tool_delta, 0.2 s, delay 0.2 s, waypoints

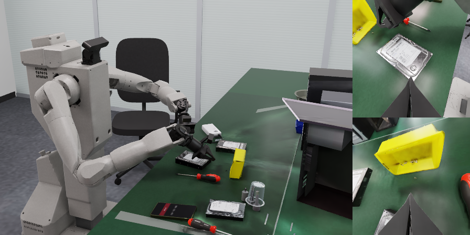R 171 826 1694, 79 62 0, -24 31 -92, 0. L 53 813 1857, 9 66 -74, -99 0 -13, 0. Base. Camera 884, 0 34 94, 100 0 0

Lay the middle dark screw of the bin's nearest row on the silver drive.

R488493512514492486510 L507501502499500500500
